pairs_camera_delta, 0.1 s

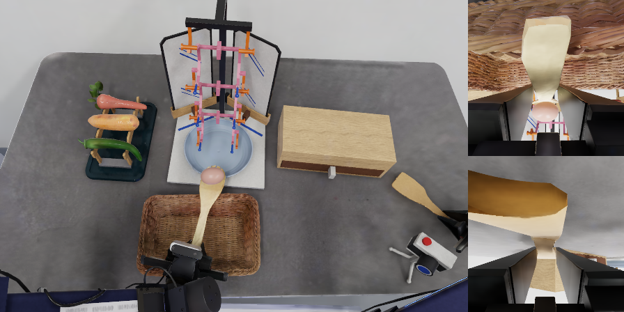R 552 156 875, -52 -27 81, -77 55 -31, 21. L -88 207 770, 14 -40 91, -98 -18 7, 23. Camera 860, 4 -48 -88

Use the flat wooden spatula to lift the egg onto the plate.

R: position x=-3 y=+0 z=+1 rotation rx=-0.1 ry=-1.0 rz=+0.7 grip=-21 | L: position x=+0 y=+0 z=+0 rotation rx=+0.1 ry=-0.1 rz=-0.1 grip=-23
